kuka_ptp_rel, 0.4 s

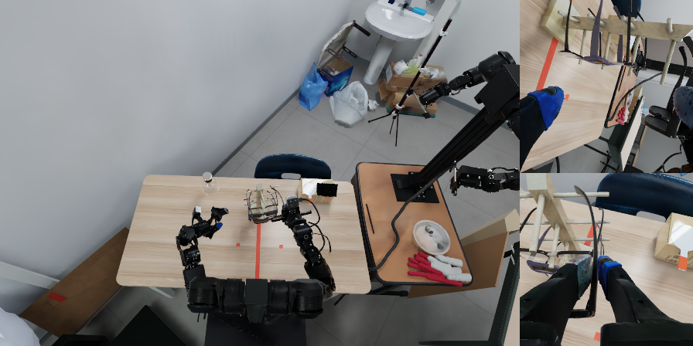R joints 23 26 -15 117 30 -13 -70, 380 -114 305, 81 25 -54, 27 -96 -3, 4. L joints -10 -17 -21 99 -74 28 79, 341 146 243, 60 -66 -45, 27 -35 89, 92. Camera -117 7 1362, 53 -1 -85, 3 -100 3

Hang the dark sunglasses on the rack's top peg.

R: PTP_REL {A1 15.18, A2 -6.03, A3 -4.94, A4 -17.32, A5 -0.62, A6 1.01, A7 -4.16}
R: GRIP(0.0)
L: GRIP(92.4)
